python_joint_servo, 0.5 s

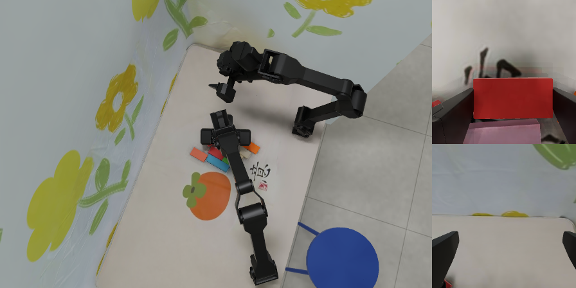R joints 1 70 74 -43 0 0, 355 -278 294, 77 1 -63, 1 -100 -1, 86. L joints -55 134 104 -42 6 17, 279 -156 16, 9 -32 -94, -96 -29 1, 60. Camera 204 155 1316, 7 -20 -98, -95 -31 -1
right.servo_j([0.009, 1.219, 1.292, -0.757, -0.004, -0.001])
right.gripper.move(0.086)
left.servo_j([-0.965, 2.331, 1.811, -0.733, 0.106, 0.295])
left.gripper.move(0.060)

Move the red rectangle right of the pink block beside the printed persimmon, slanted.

left.servo_j([-0.962, 2.313, 1.850, -0.791, 0.113, 0.298])
left.gripper.move(0.057)
